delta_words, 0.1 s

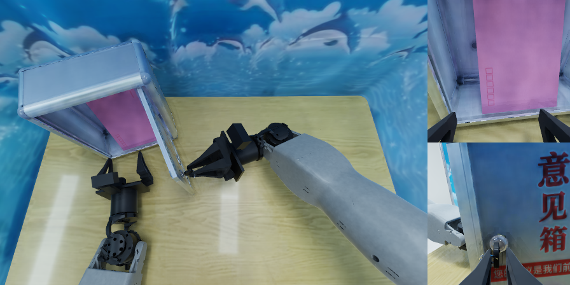R -49 412 90, -91 -18 -38, -40 11 91, 14. L -241 500 138, -20 16 97, 98 0 20, 79. Camera 548, -1 94 34, 100 2 0

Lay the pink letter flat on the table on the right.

R right 6 away 2 ccw 1 open 10 L left 4 up 4 away 34 tipaway 1 open 1
